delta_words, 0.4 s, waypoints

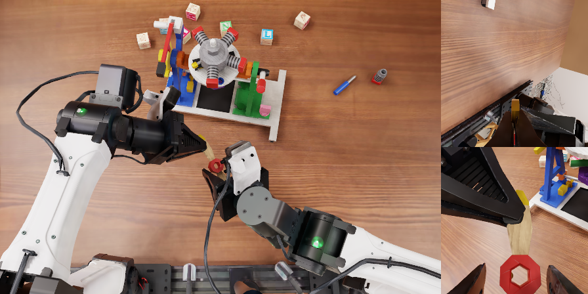R -13 680 168, -59 46 66, 81 26 53, 45. L -45 664 209, 81 59 4, 58 -81 10, 4. Camera 886, -1 95 30, 100 1 0

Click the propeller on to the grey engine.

R left 1 up 1 away 3 ccw 1 L right 0 close 4
